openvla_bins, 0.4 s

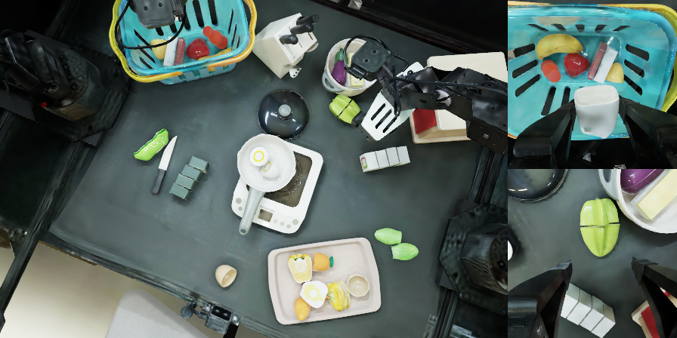R 225 -115 647, -21 -4 98, 68 -73 11, 60. L -157 -284 581, 2 22 98, -96 28 -4, 39. Camera 706, 1 -15 -99

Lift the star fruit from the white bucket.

123 124 147 132 122 122 253 118 143 161 138 125 127 0
